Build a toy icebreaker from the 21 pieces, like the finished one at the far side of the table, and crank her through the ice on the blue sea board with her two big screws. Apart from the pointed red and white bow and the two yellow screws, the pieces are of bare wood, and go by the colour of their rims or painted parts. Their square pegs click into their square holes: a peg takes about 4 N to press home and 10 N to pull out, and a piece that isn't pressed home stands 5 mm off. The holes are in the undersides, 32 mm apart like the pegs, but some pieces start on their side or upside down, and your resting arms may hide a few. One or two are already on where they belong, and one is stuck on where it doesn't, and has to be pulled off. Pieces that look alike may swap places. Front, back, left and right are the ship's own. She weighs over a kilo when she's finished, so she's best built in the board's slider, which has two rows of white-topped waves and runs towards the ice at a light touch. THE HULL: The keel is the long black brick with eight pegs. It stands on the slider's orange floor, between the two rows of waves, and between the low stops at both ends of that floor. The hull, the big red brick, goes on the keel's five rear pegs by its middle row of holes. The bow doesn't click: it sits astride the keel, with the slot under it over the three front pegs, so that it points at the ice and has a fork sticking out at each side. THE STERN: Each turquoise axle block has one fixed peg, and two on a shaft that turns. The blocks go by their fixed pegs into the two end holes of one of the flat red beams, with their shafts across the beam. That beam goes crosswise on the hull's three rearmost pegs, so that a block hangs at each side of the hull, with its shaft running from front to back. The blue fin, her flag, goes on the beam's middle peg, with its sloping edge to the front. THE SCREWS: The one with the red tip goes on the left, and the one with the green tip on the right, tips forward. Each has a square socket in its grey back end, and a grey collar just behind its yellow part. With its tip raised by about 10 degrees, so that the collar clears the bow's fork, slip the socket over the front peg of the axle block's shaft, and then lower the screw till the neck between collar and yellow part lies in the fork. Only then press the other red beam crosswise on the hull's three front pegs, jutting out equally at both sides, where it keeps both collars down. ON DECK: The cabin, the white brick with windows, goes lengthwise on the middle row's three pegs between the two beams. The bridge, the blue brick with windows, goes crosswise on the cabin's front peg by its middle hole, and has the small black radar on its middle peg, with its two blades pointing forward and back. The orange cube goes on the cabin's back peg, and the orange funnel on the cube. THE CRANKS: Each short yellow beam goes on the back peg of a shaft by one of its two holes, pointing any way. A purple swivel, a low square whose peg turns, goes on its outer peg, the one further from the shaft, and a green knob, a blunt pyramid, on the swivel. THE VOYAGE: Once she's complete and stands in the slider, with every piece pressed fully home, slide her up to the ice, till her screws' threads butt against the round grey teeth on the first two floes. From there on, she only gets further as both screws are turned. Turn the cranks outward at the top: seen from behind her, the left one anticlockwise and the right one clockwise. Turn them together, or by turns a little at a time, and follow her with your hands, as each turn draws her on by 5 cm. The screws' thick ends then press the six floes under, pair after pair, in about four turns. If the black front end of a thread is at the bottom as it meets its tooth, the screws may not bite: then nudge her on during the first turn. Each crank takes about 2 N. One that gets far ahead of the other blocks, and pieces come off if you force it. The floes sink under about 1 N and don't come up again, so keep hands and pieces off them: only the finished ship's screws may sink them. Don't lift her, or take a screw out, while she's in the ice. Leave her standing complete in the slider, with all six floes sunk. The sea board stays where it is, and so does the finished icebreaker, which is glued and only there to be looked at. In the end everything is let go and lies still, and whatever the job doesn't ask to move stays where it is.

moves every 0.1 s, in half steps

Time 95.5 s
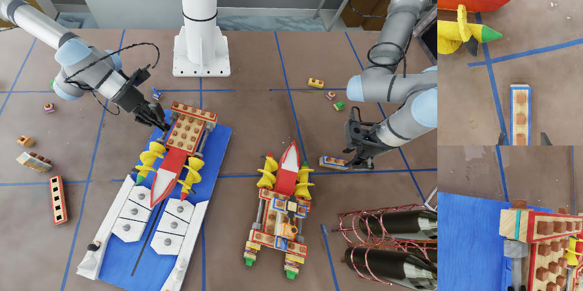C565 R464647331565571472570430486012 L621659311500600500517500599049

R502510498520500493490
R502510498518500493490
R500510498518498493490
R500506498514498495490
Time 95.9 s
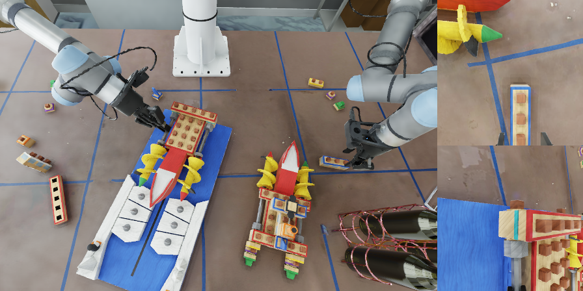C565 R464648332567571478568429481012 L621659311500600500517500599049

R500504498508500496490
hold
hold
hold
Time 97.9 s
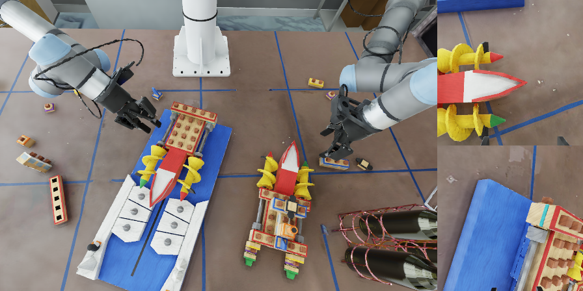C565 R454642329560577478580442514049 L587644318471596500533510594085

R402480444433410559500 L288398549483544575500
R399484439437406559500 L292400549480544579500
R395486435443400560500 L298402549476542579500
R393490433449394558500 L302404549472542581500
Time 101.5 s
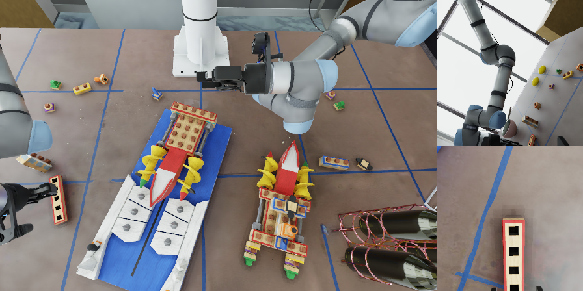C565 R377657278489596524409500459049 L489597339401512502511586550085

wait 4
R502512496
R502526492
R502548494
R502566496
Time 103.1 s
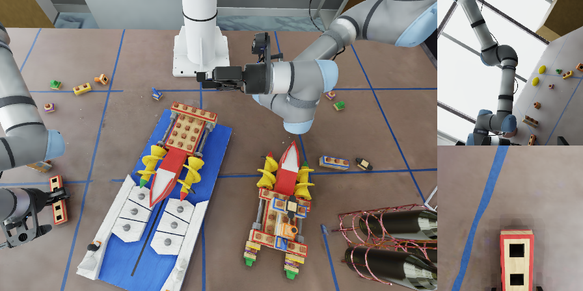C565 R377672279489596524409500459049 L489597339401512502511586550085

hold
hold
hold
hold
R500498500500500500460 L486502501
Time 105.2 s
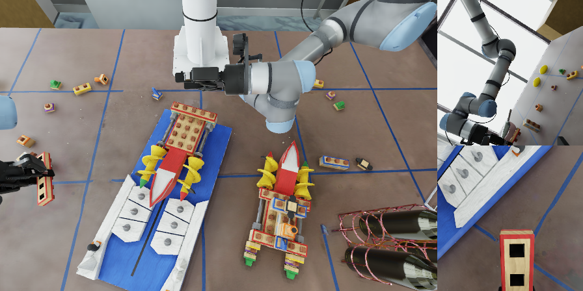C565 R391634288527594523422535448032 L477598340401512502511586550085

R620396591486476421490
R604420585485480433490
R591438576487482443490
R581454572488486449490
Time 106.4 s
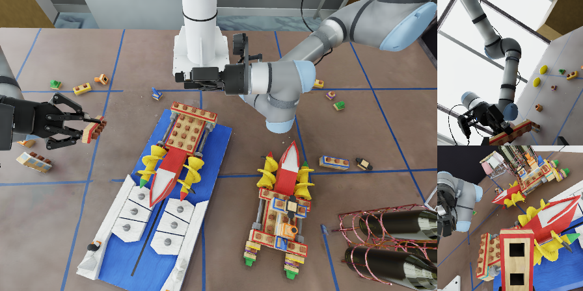C565 R429615316582555516473560425032 L477598340401512502511586550085

R676432636472490417490
R670426632473494423490
R660426627475498431490
R637430610480500445490
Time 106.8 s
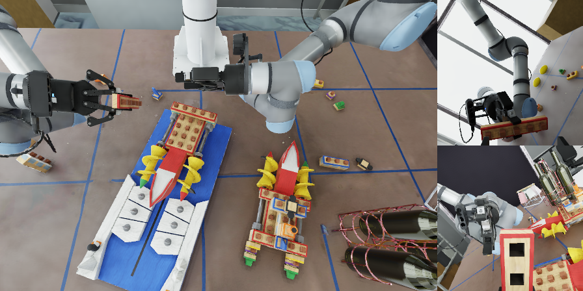C565 R450607331595528514495556417032 L477598340401512502511586550085

R620434595482502455490
R593444574487502469490
R574454557491502478490
R548470538495500486490
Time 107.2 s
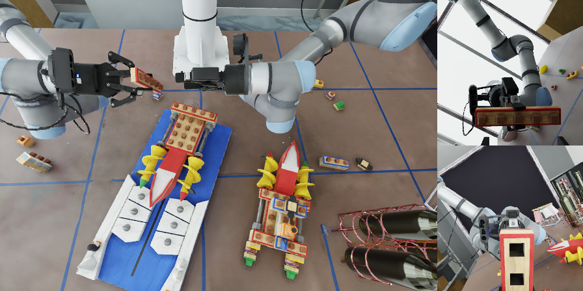C565 R462600340598515512502551414032 L477598340401512502511586550085

R529482523496500492490
R515490513
R510494508
R506498504
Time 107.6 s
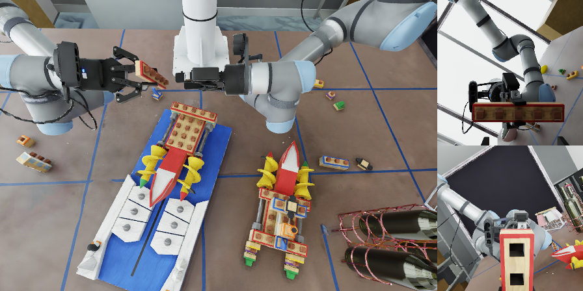C565 R465598343599512511504550413032 L477598340401512502511586550085

R504500502
R502500502
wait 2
L488498505
L473498511
L453496518
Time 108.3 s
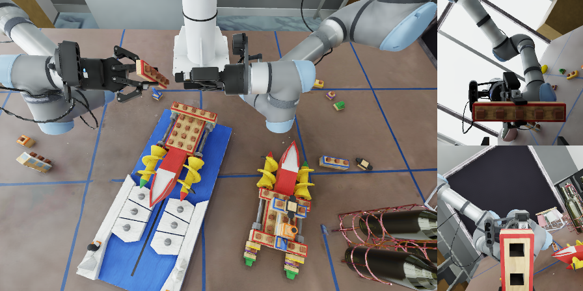C565 R465598343599512511504550413032 L476598340401512502511586550085

L433494525
L427496523
L425498519
L435500513
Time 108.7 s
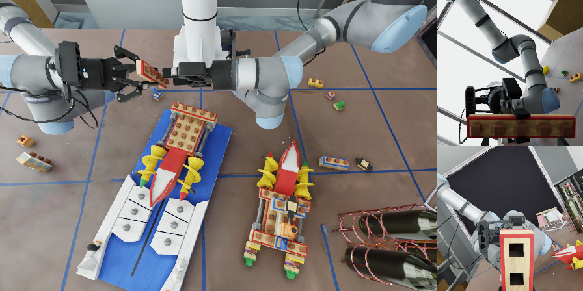C565 R465598343599512511504550413032 L469597342401512502511586550085

L448504508
L464504504
L476504503
L486504501
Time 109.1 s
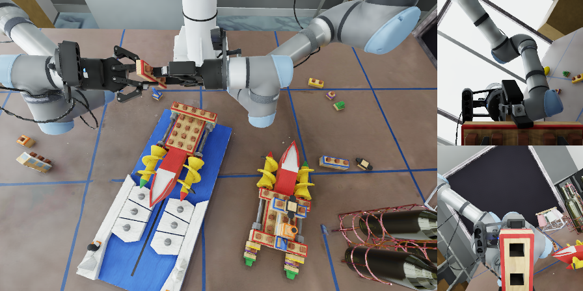C565 R465598343599512511504550413032 L464597343401512502511586550085

L490502502
L494502502
L496502502
hold
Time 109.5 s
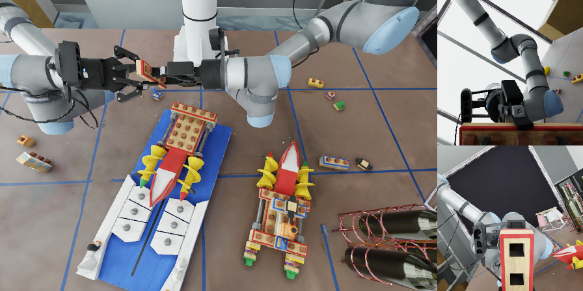C565 R465598343599512511504550413032 L463598343401512502511586550085

hold
hold
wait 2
L500498500500500500460
L500496498500500500460
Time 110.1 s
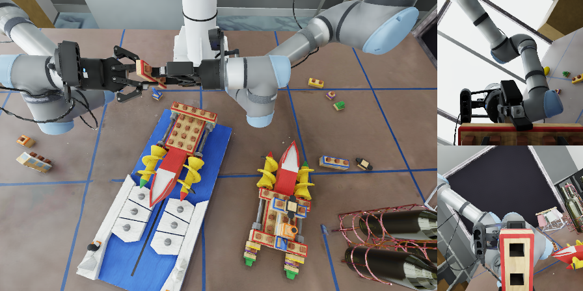C565 R465598343599512511504550413032 L463598343401512502511586550085

L500496498500500500460
hold
L500498500500500500460
L500498500500500500460
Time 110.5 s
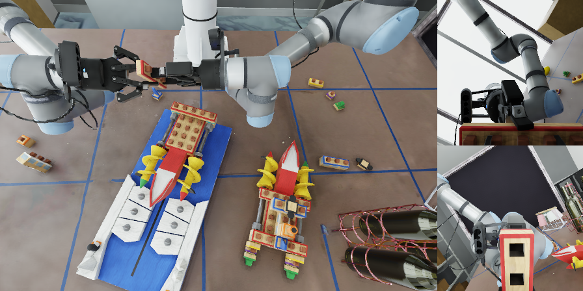C565 R465598343599512512504550413032 L463598343401512502511586550078

L500498500500500500460
hold
R500500500500500500517
R500500498500500500517
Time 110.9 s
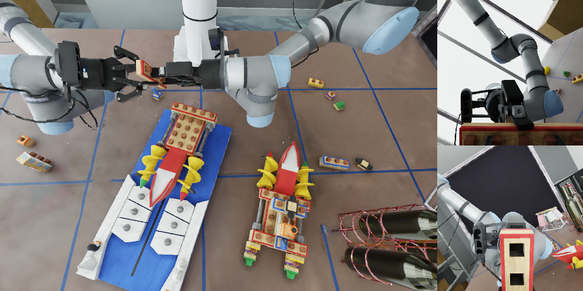C565 R465598343599512512504550413032 L463598343401512502511586550078

R482498497500500500517
R464496494500500500517
R430494491502510508516
R402496490503520516500
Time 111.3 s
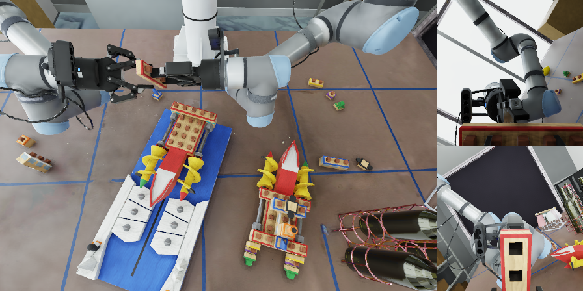C565 R461598343599513510503550413049 L463598343401512502511586550078

R369506482509544532500 L504510490494500492490
R345518477512564547500 L509520478489500483490
R325532474513584557500 L516530463477498469490
R311544472515596563500 L522536451468496457490
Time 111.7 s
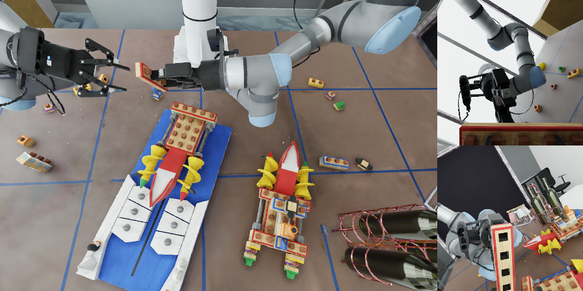C565 R444599340595529488474552419049 L463599341402518501517587546078

R303556471515604565500 L527536441459496440490
R297566471513608565500 L531536435453498428490
R293574471509612562500 L533534433452504418490
R293580471507614558500 L537532434452510410490
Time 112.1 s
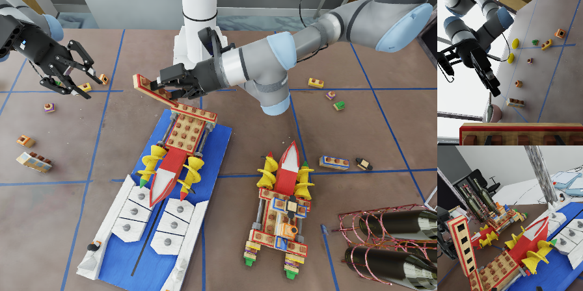C565 R421607336570553452429544445049 L465604333411544494541586530077

R293588469501616556500 L539530438458518406490
R293594469498616554500 L539530440462524404490
R297606467492616552500 L539534442468530400490
R301616467488614550500 L537536444473536399490
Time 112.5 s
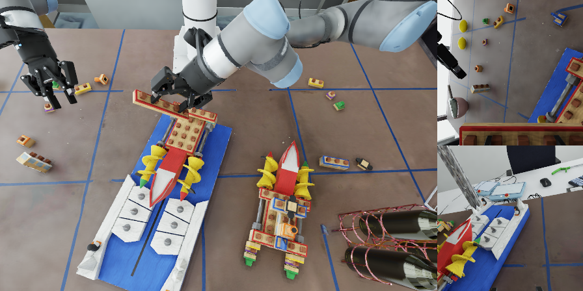C565 R400617332532564430405527482049 L469608327431571491570570514077

R313632464482610547500 L538552446481546395490
R324644462478606545500 L538564448487556393490
R352654461476594541500 L536590454497560398490
R374660462476582537500 L534612461502564404490
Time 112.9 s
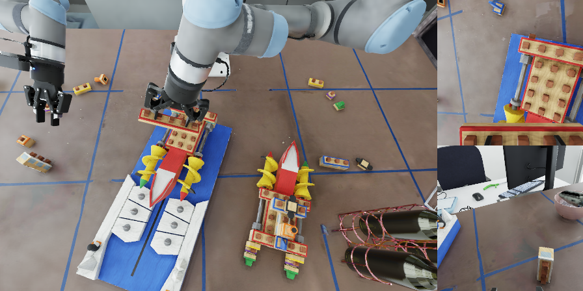C565 R375637326479560423405507531049 L473617319471596494595528491077

R404648464481564529500 L523622477505552424490
R430636465485548521500 L517626487507542442490
R448604464489530514500 L510610494506528462490
R460578460494518508500 L506596498503516478490
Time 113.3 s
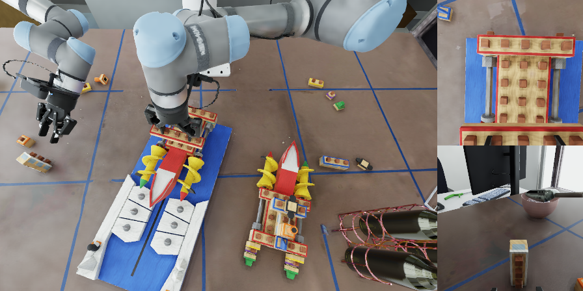C565 R366653322457552426414501551049 L476631316497600499596503473077

R471548469496510504500 L502566500503508488490
R481530479 L500542500502504494490
R489516487 L498522500
R494510494 L498512500
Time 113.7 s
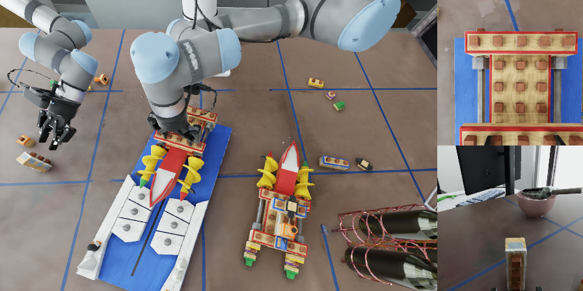C565 R363657319454550427416501554049 L476638316501600500596500471077

R496506498 L498506500
R498504500
hold
hold
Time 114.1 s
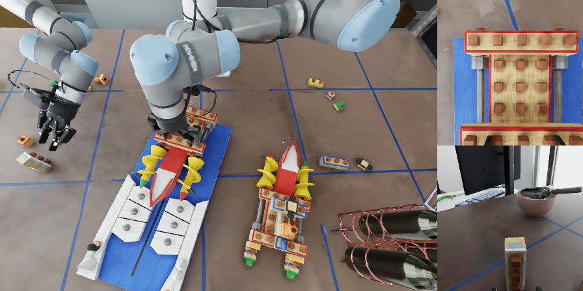C565 R363658318453550427416501554049 L476638316501600501596499470077

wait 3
L502504500
L502508500
L502510500
L504512500
L504514500
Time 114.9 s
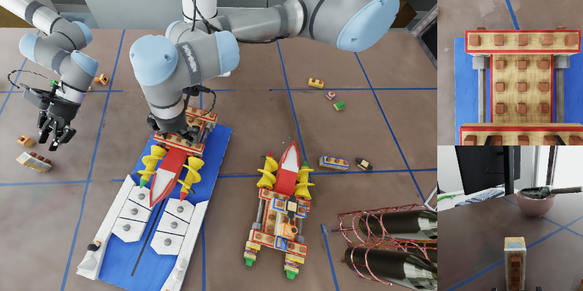C565 R363658318453550427416501554049 L475639316500600501595500470077

L506514500
L506514500
L506514500
L506512500
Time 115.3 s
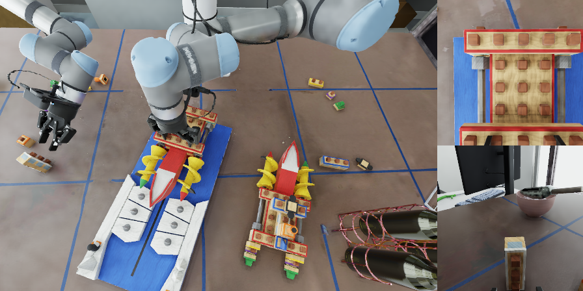C565 R363658318453550427416501554049 L475640317500600501595500470077

L506512500
L506510498
L506508500
L506508500
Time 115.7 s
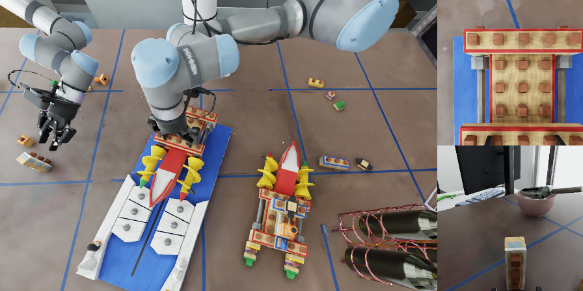C565 R363658318453550427416501554049 L475640316500600500595500470077

L506508500
L506508500
L506508500
L506506500
L506506502
L506506502
L506506502
L506506502
L506506502
L506506502
L506502502
L506498502
L506494502
L506490500
L504490500
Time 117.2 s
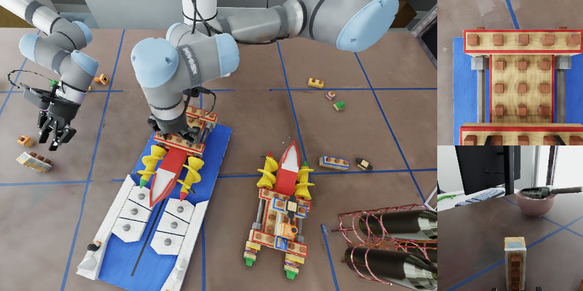C565 R363658318453550427416501554049 L476640317501600501595500470077

L504494498
L504496496
L504496496
L504496496
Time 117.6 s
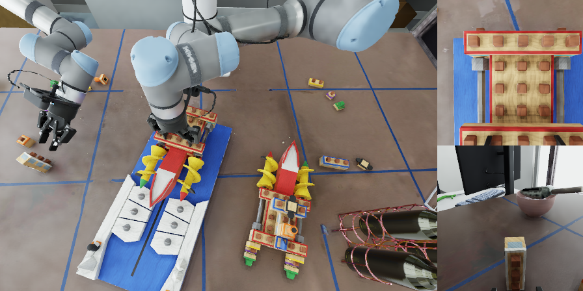C565 R363658318453550427416501554049 L476639317501600501595500470077

L504498498
hold
hold
hold
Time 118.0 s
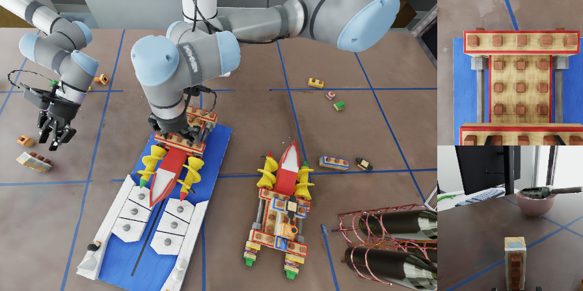C565 R363658318453550427416501554049 L476639317501600501595500470077

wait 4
L498500500502500500490
L496500500
L496504500
L496504498
L496504498
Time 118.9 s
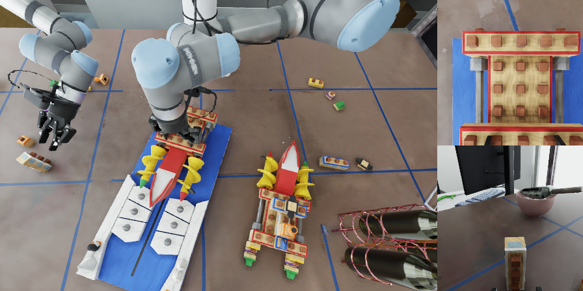C565 R363658318453550427416501554049 L476640317501600502596500470077

L498504498
L498506498
L498506498
L498506500
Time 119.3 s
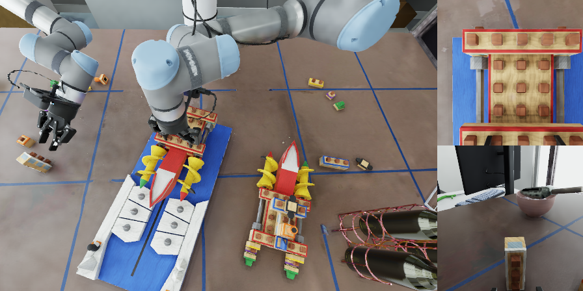C565 R363658318453550427416501554049 L476640316501600502596500470077

L500508500
L500506500
L500504502
hold
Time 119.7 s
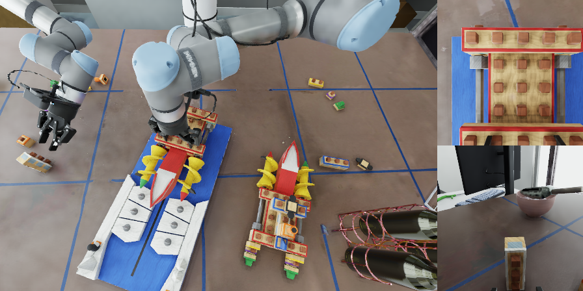C565 R363658318453550427416501554049 L476641316501600502596500470077

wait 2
L502508502502500500490
L504512502
L506514502
L506516504502500498490
L508518504
L510520504
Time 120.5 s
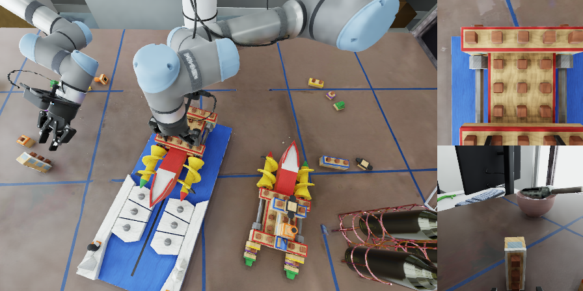C565 R363658318453550427416501554049 L476642316500600502595500470077

L510520504
L510520504
L510518504
L508514504
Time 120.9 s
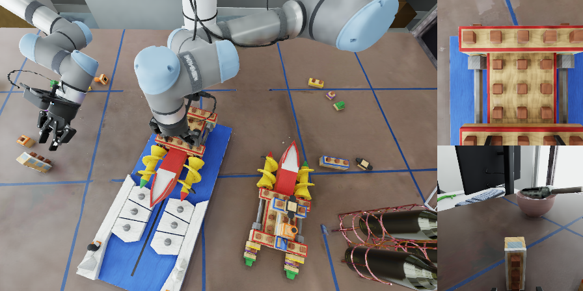C565 R363658318453550427416501554049 L476643316501600502595500470077

L506508502
L504506500
L502502500
L500498498
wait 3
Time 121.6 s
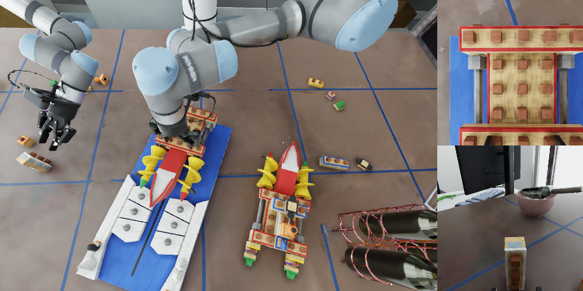C565 R363658318453550427416501554049 L476643316501600502595499470077

hold
hold
R493500488502498500500 L500500500500500502514
R483502475 L500500500500500502510
R472506459502494500500 L500482500500500502510
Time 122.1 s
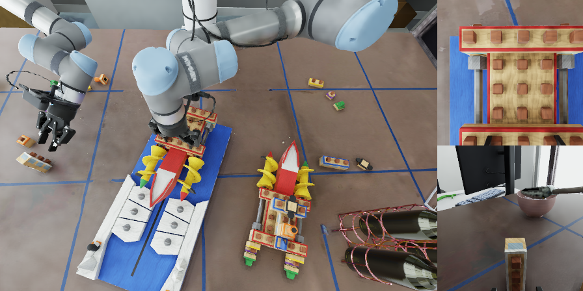C565 R362658317454551427416500554049 L476643316501600502595499470077

R462510444500492500500 L500464500500500502510
R461518442500492500500 L530448497500484500510
R463524442500494500500 L562436493498466498500
R468524453 L615442491496448498500
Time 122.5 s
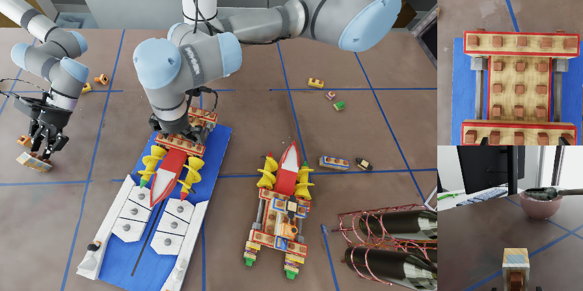C565 R357660311456551426414500551049 L478638317501600502597500476087

R478522461 L659450491496436496500
R485514473 L693462491496430496500
R491508484 L715472490494428496500
R496504490 L727480490494428498500
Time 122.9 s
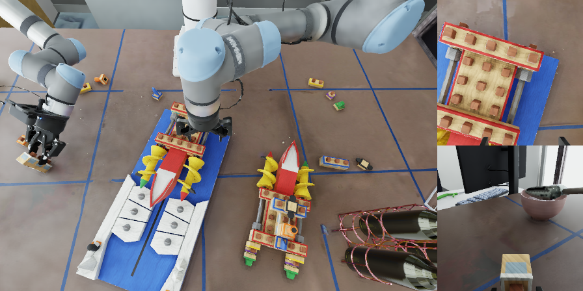C565 R355662307456551426414500551049 L499634315502600501600498503087

R498502494 L733486490494428498500
L735494493494428498500
L735498493494430498500
L735502493494430498500
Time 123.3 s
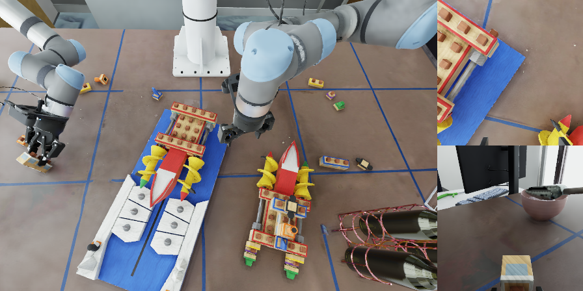C565 R355662306456551426414500551049 L527633314504600499594497533087

L735506493494430498500
L735510493494432500500
L735512493494432500500
L735518493494432500500
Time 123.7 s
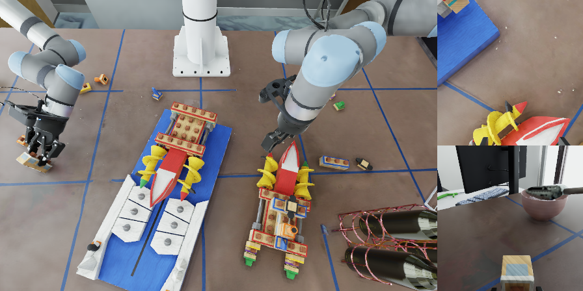C565 R355662306457551426414500551049 L555635313505600498581497558087

L735520493494432500500
L733526492494430502500
L732530494494430502500
L728540494494428502500
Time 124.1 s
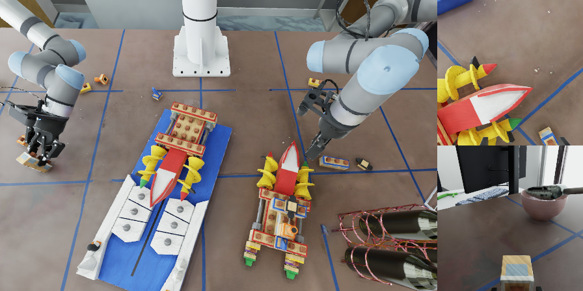C565 R355662306456551426414500551049 L583638312505600497561499579087

L726548494494428502500
L710560495498430506500
L694570495500432508500
L652580497504440510500
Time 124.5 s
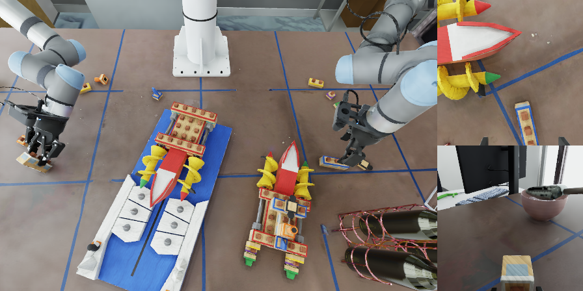C565 R355662306456551426414500551049 L606644312505600497539501592087

L614590499505448512500
L574584499506464510500
L544576500504478506500
L524552499502488504500
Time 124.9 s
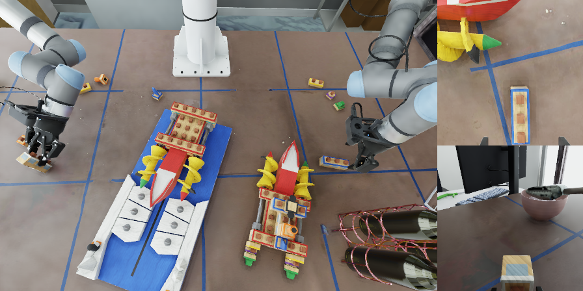C565 R355662306456551426414500551049 L619655311501600500520500598087

L512534501502494502500
L504520502
L502510500
hold
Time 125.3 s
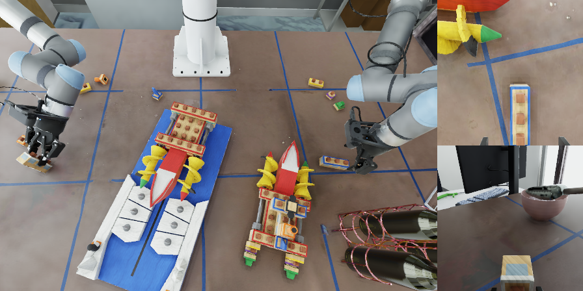C565 R355662307456551426414500551049 L621659311500600500517500599087

hold
hold
hold
hold
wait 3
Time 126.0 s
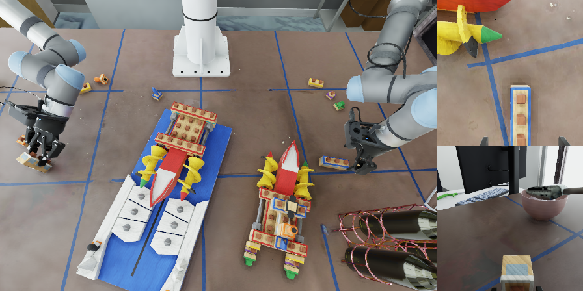C565 R355662307457551426414500551049 L621659311500600501517499599087

R500500500500500500460
R500500500500500500460
R500500500500500500460
hold
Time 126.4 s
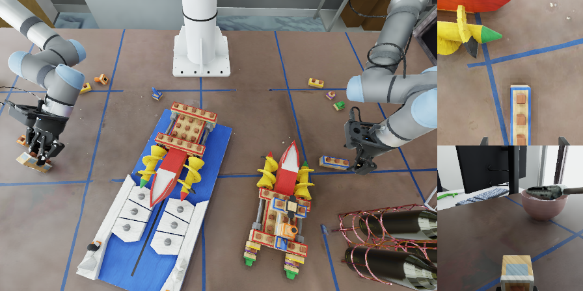C565 R355662307457551426414500551035 L621659311500600501517499599087

R500500500500500500462
R500500500500500500468
R500482500500500500468
R500464500500500500468
